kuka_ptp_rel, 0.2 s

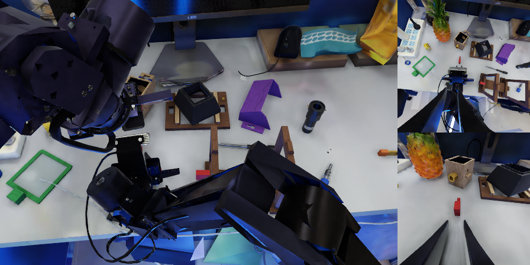R joints 48 137 83 20 49 26, 466 23 20, 91 -10 -41, -10 -99 2, 27. L joints -46 111 121 -71 -25 -36, 385 36 263, 57 -2 -82, -3 -100 1, 21. Camera 71 -12 607, 59 -15 -80, -25 -97 0

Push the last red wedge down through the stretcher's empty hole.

R: PTP_REL {A1 -0.14, A2 -0.04, A3 -0.07, A4 0.06, A5 -0.23, A6 -0.03}
